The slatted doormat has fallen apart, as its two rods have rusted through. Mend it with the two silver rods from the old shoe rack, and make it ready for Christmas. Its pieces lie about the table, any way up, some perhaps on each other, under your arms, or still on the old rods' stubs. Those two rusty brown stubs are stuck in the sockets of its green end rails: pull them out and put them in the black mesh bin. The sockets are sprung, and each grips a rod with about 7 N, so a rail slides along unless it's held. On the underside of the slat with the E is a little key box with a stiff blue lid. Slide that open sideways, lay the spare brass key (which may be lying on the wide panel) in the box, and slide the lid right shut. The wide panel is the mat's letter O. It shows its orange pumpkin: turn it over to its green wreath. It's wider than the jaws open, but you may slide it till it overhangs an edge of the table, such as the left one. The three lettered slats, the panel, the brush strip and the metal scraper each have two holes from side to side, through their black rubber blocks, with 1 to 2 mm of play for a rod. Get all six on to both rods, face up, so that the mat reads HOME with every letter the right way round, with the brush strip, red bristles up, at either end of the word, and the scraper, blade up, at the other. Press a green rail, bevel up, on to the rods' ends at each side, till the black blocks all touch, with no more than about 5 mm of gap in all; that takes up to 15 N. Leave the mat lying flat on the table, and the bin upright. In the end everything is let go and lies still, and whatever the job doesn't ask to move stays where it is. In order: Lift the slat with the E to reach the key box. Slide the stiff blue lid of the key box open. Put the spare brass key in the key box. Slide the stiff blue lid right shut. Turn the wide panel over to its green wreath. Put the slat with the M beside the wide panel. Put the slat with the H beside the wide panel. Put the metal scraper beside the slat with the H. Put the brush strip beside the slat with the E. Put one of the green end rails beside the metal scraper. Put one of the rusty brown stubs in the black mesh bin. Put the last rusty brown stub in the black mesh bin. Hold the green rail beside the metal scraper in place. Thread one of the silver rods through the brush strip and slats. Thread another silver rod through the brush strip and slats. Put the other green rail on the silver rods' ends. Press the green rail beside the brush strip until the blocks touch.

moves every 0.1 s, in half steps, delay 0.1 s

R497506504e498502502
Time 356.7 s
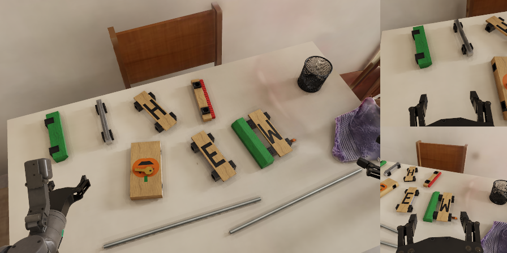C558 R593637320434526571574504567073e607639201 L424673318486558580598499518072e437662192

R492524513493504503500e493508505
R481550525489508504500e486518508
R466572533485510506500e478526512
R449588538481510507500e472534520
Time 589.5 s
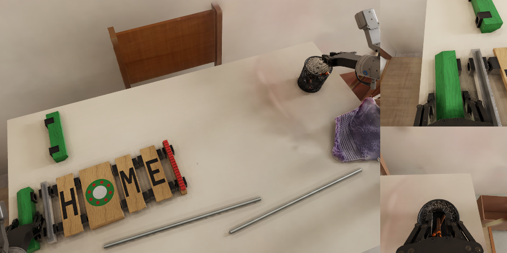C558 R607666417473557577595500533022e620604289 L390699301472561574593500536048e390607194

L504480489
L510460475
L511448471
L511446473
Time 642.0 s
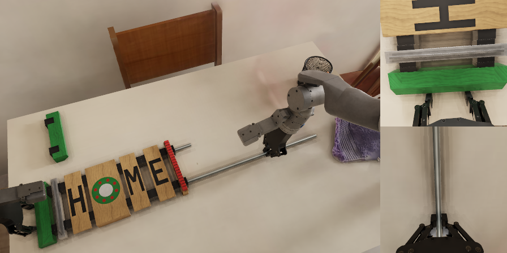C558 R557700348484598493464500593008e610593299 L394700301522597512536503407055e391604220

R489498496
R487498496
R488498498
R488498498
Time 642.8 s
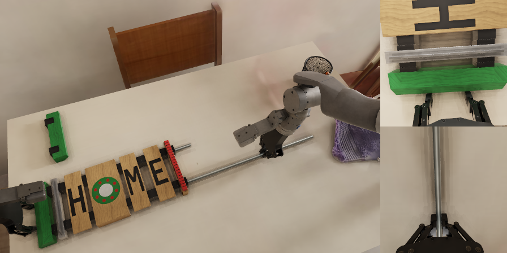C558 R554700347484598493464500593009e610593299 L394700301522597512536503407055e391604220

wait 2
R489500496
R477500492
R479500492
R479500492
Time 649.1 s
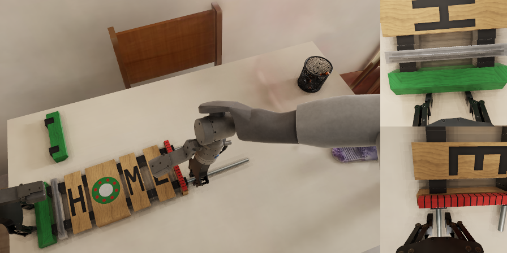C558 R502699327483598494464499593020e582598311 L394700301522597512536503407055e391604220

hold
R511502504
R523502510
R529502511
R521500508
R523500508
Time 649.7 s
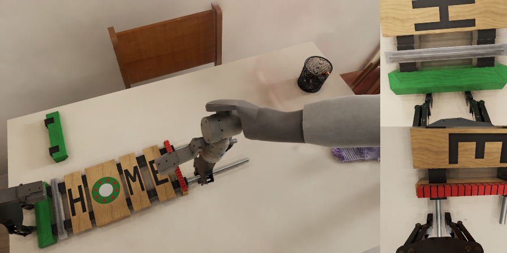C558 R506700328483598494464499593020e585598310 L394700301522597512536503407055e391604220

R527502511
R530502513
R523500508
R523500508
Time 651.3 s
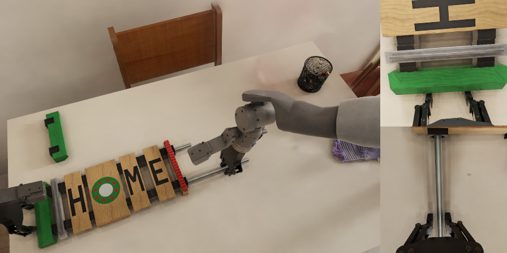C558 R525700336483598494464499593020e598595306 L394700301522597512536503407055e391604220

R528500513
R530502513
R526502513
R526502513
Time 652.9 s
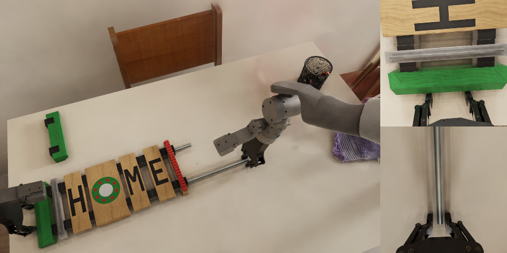C558 R541701342483598494464499593020e605594302 L394700301522597512536503407055e391604220

R513500506
R511500506
R511502506
R511502506
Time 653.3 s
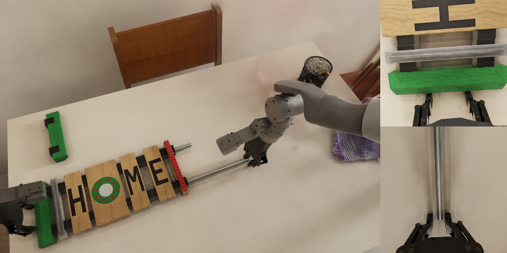C558 R543701342483598494464499593020e606594302 L394700301522597512536503407055e391604220

R513500506
R513500506
R513500506
R511502506
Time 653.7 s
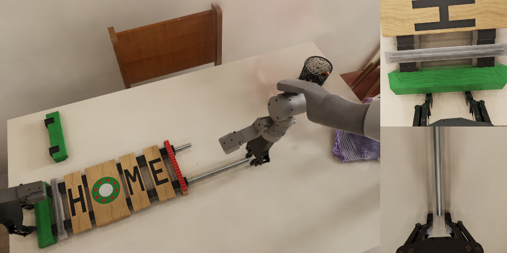C558 R545701343483598494464499593020e607594301 L394700301522597512536503407055e391604220

R511502506
R510500504
R506500501
hold
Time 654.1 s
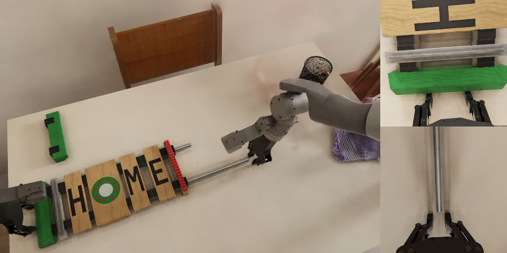C558 R546701344483598494464499593020e607594301 L394700301522597512536503407055e391604220

hold
hold
R502500502498500498481
R502500502498500500481
R500500502500500500492
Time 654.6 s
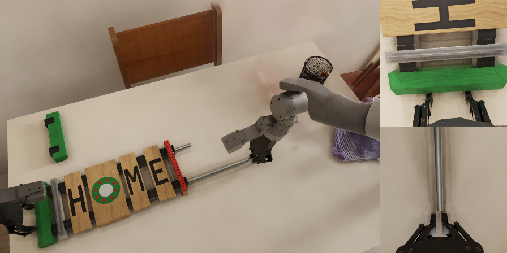C558 R547701344484598494464500593005e607594301 L394700301522597512536503407055e391604220

hold
hold
hold
R490502496
R481504493
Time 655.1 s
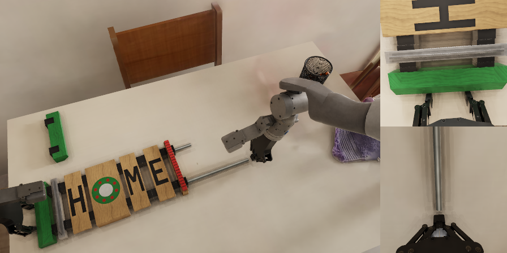C558 R547701344484598494464500593000e607594301 L394700301522597512536503407055e391604220

R473504489
R469502489
R475502490
R475500490
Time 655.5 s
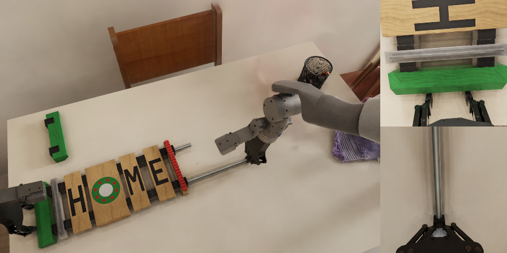C558 R542702342484599494464500593000e605594303 L394700301522597512536503407055e391604220

R471500489
R468500488
R477500490
R477500490
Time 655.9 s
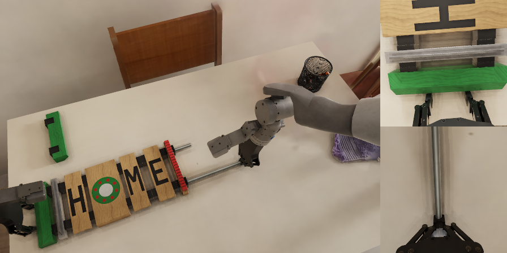C558 R537702341484599494464500593000e602594304 L394700301522597512536503407055e391604220

R471500489
R468500486
R470500487
R470500487
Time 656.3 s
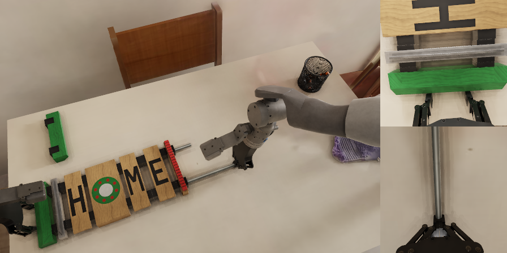C558 R532702339484599494464500593000e600595305 L394700301522597512536503407055e391604220

R469500489
R469500489
R471500489
R470500487
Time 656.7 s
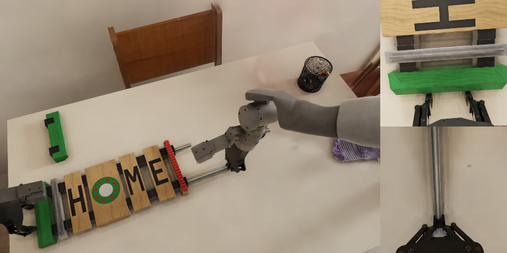C558 R527702337484599494464500593000e597595306 L394700301522597512536503407055e391604220

R470500487
R470500487
R472500487
R481500491
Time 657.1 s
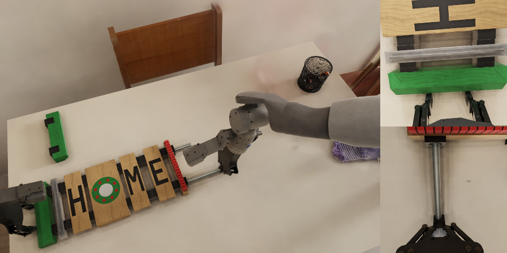C558 R522702335484599494464500593000e594596308 L394700301522597512536503407055e391604220

R481500493
R479500492
R479500492
R483500493
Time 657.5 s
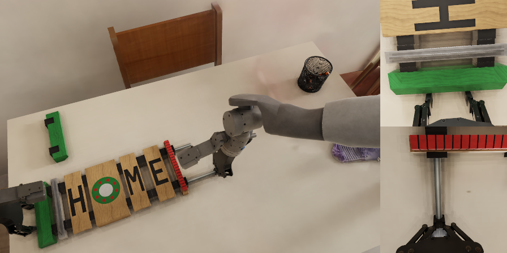C558 R518702333484599494464500593000e592597308 L394700301522597512536503407055e391604220

R483500493
R483500493
R485500493
R487498496
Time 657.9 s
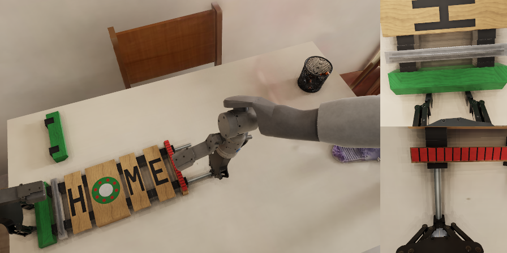C558 R515702332484599494464500593000e590597309 L394700301522597512536503407055e391604220

R487498496
R489500496
R489500496
R489500496
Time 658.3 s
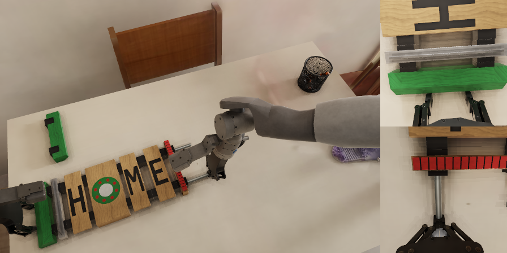C558 R513702331484599494464500593000e589598309 L394700301522597512536503407055e391604220

R488500498
R490500498
R490500496
R489500496
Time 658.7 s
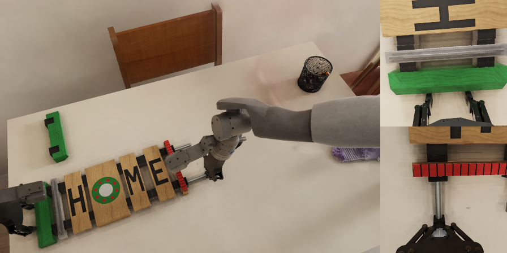C558 R512702331484599494464500593000e588598310 L394700301522597512536503407055e391604220

R489500496
R489500496
R490500498
R492500499
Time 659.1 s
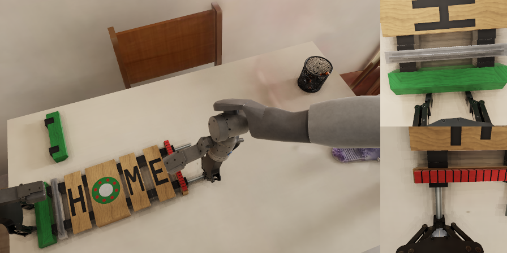C558 R510702330484599494464500593000e587598310 L394700301522597512536503407055e391603220

R496500499
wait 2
R502484502 L496476499
R506468503 L492454497
R504456503 L492436501
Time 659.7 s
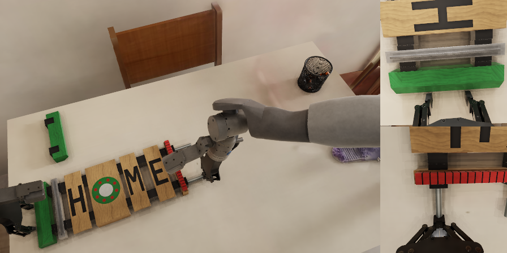C558 R510700330484599493464500593000e587597310 L394697301523597511536502407055e391603219

R500452502 L492434501
R498470502 L493460503
R500488502 L494486501
L494500497
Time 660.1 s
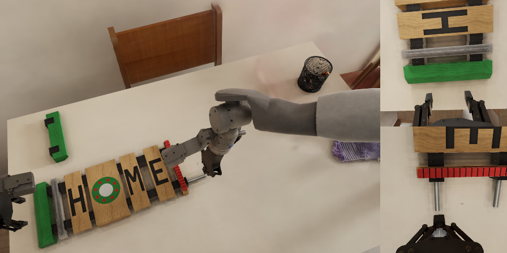C558 R510694330484598494464500593000e589594310 L394687301523597512535503407055e390599217

L492500497
L492500497
L494500497
L494500497
L496500497
hold
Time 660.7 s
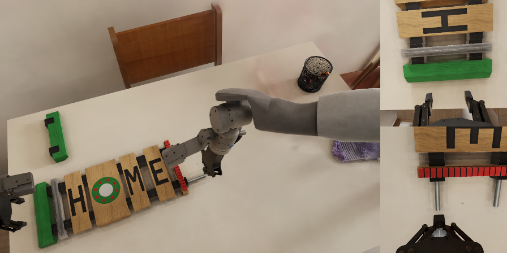C558 R510693330484598494464500593000e589594309 L393687301522597512536503407055e390599217

hold
L501500504500498498500e501500504
L509498520505496497500e501502506
L517492543511492494500e502502511
L525488565518486491500e504504515
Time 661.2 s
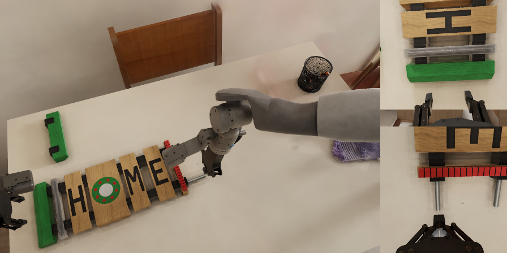C558 R510693330484598494464500593000e589594309 L394687303524596515538505408055e390600217

L527482580524482490500e504504515
L531476591527478486500e505506519
L529470600527474484500e506506523
L526466608529470485500e507508528
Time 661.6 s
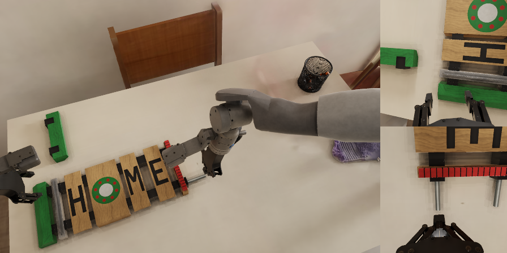C558 R510693330484598494464500593000e589594309 L400682321528589535553516417055e391600221

L519462611529464485500e509508528
L512460608525460482500e511508530
L503460602523458482500e511510532
L494464592521454483500e513510533
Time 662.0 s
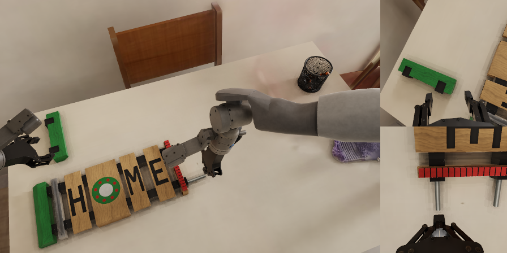C558 R510693330484598494464500593000e589594309 L402674344525576560576523439055e393602227

L488472579515452482500e513510533
L485482566511454484500e515512533
L481492553505452485500e517512533
L481504537499452484500e517512533
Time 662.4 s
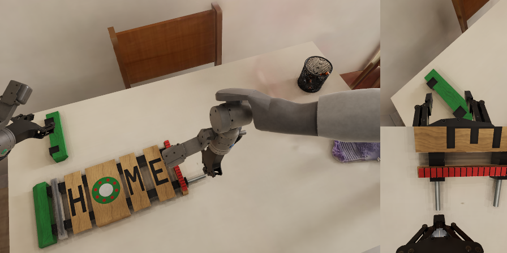C558 R510693330484598494464500593000e589594309 L398668360509567574595517474055e395604233

L485512526496456485500e517512531
L488522512492460486500e517512529
L496530499486462487500e518512527
L502534488484466487500e518512527
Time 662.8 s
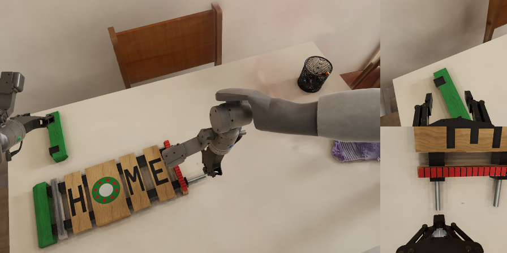C558 R510693330484598494464500593000e589594309 L395671364492570571600506506055e399606239

L511536484484470489500e516512523
L512536478481474491500e516512523
L520532477481480491500e517510521
L519528475481484493500e515508519
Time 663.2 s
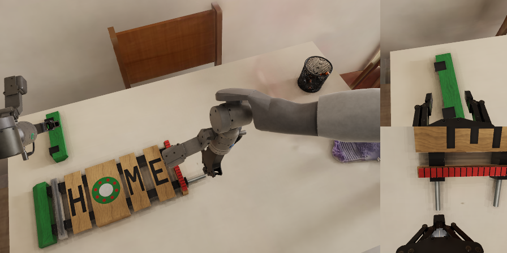C558 R510693330484598494464500593000e589594309 L396679359483580558596500527055e402608244

L518524477483488495500e514508515
L518520481487490496500e510506512
L515514486490494496500e507504507
L510508492494496499500e503502505
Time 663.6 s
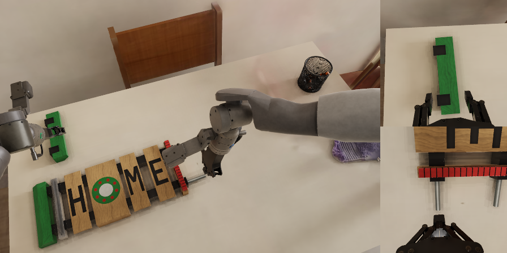C558 R510693330484598494464500593000e589594309 L399683355482586547593500535055e405609247

L505504497e502502500
L504502501
hold
hold
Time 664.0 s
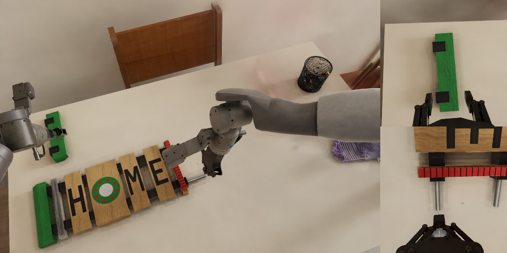C558 R510693330484598494464500593000e589594309 L400684354481587545593501537055e405610248

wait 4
L497524508500500500508
L494544513500500500508
L497542508500500500505
L497534506
L497530508
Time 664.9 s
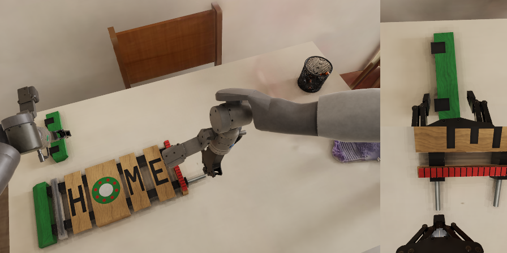C558 R510693330484598494464500593000e589594309 L399690356481587546593501537063e408612250

L497528508
L497522506
L497518504
L499516504
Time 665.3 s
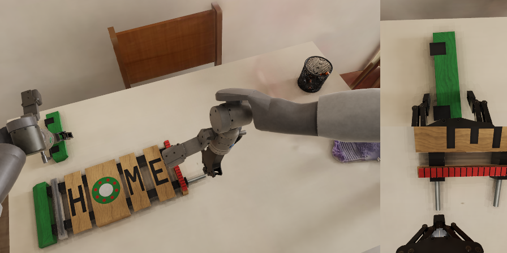C558 R510693330484598494464500593000e589594309 L399695358481587546593501537063e411614252

L499516504
L499516504
L497516504
L498510502
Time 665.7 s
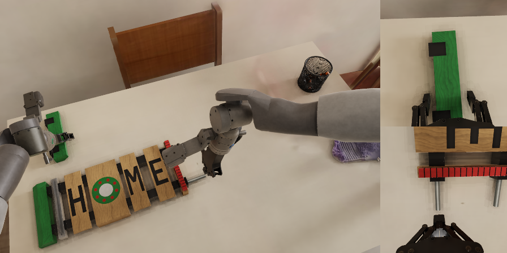C558 R510693330484598494464500593000e589594309 L398698359481587546593501537063e412615253

L500504500
hold
hold
hold
L500502500500500500460
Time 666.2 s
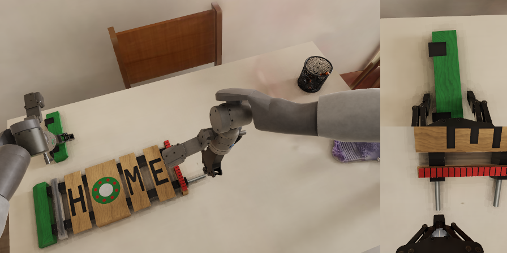C558 R510693330484598494464500593000e589594309 L398699359481587546593501537063e413615254

L500502500500500500460
L500500500500502500460
L500500500500500500461
L500500500500500498461
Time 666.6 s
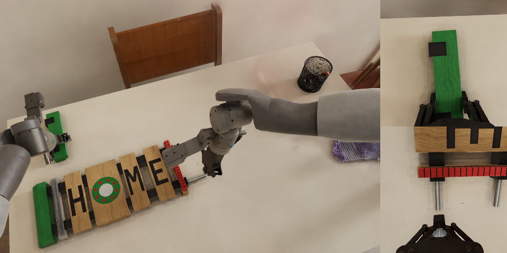C558 R510693330484598494464500593000e589594309 L398699359481587546593501537040e413615254

L500500500500500498461
hold
hold
hold
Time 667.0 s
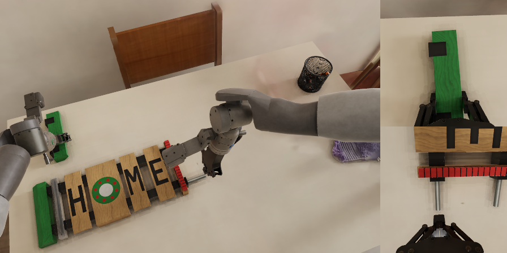C558 R510693330484598494464500593000e589593309 L398699359482587546593500537040e412615254

hold
R493484503493504503540 L500474500
R489466504489508504540 L500450500
R483446515486514508540 L501432496509508508490
R481436515482516509534 L504432489514516513490
R485450518485514507521 L507456483514520515490
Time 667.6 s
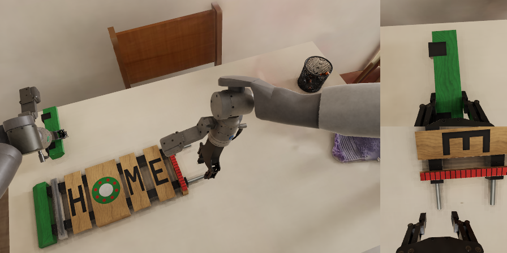C558 R508686330480597485470509595048e589592309 L399690357481585549594502533040e408612249

R487466514486512508510 L509476483516518513490
R488472510486512508500 L511488482514518511490
R492482509493508505500 L506496487507512507490
R493484507489510504500 L512494488510514510490
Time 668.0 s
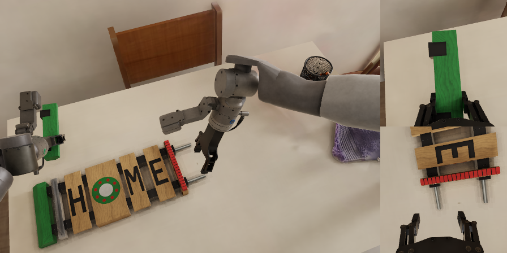C558 R506678332473594477478517596064e589591309 L400685354481578559597508522040e400610240

R489480506483514507500 L518486489519522518490
R490488508489510506500 L515496486512516510490
R491492507489510506500 L518498489510516510490
R487488504480514509500 L523488494517522517490
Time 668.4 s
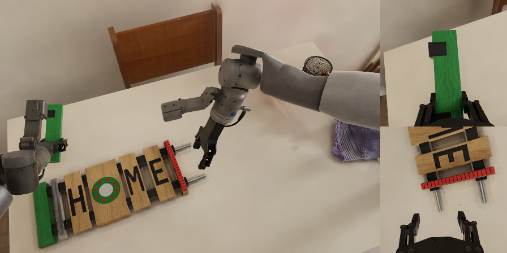C558 R505675333468591472483524596064e589591310 L402684352482572567598513512040e397610234

R493494505487510506500 L517496493510516510490
R493496505489510504500 L519498493511516508490
R489492504483514507500e491500503 L523488498520522516490
R493496507489510506500e491496503 L519498493512514510490
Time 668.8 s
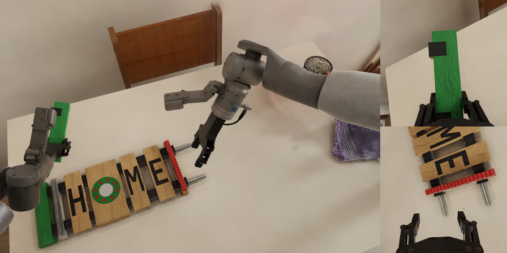C558 R502673333460584463491536593064e588593310 L406682351486560578597524499040e395610229

R499498508489510504500 L520500491510514510490
R491492505483514507500 L525490496517522517490
R495498505487510504500 L519496495510516510490
R493498505487510506500 L519498493510516510490
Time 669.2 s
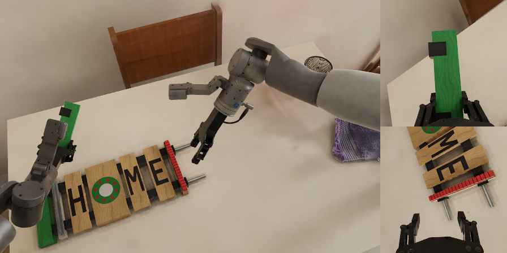C558 R501672334454578459497545589064e588594310 L411681350491552585594534490040e394610226

R489492504482514509500 L523488496520522516490
R495498505489510506500 L519498493512516510490
R493498505487510506500e491500503 L517500493510516510490
R489492504481514507500e491502503 L525490496518522515490
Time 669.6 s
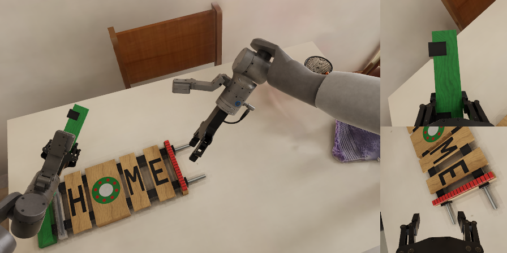C558 R500670335446571455501554584064e587597310 L415680349498542591588543482040e393611224

R499500508489510502500 L515496494512514510490
R495498505489510504500 L515498494512514510490
R491492505482514509500 L521490496518520515490
R495496505487510506500 L513498494510514510490
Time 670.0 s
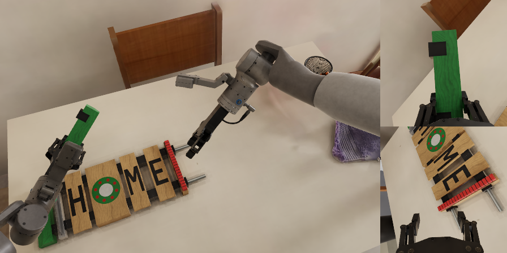C558 R498669335441565453504561579064e586597310 L419678349506534594582552476040e393611223

R495500505487510504500 L513496496512514510490
R489492504483514507500 L523490496520522516490
R493498503487510506500 L515496496512514510490
R495498505487510506500 L515496496510514510490
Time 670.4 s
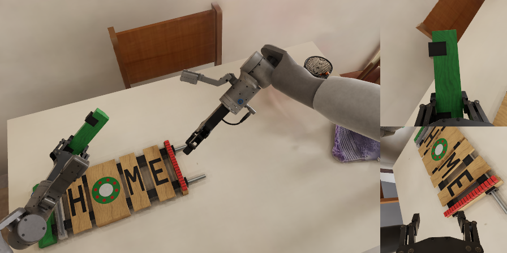C558 R497668336433556451508571570064e586601310 L423678347517524596572564471040e393613223

R491492507482514509500 L525488496518522515490
R493496503487510506500 L517496497512514510490
R495498503487510504500e498504500 L517498497512514510490
R491492507483514507500e500506498 L527490497518522515490
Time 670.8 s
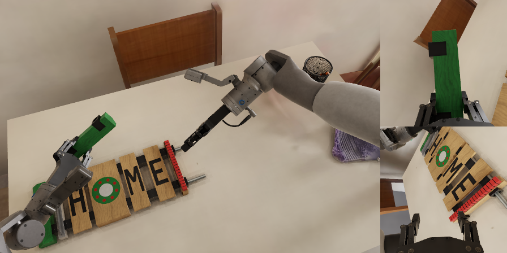C558 R495666337426547451509579561064e586603309 L427676346527517595562572469040e394613224

R497502506489510504500 L517494497512514510490
R495502503487510504500 L515494496512514510490
R493494507483514507500 L527490495518522515490
R497498508489510506500 L516494499512516510490
